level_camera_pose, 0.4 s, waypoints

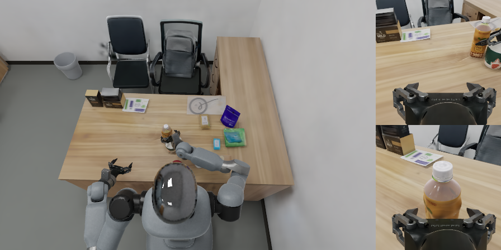R -124 1317 658, -40 59 70, 87 1 49, 102. L -381 1244 422, 19 59 78, 97 2 -25, 102. Camera 1405, 2 88 48, 100 -2 0
R469829415460559570587501549102 L405811355519559578597502475102

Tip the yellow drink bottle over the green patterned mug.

R468830417460559570587500550062
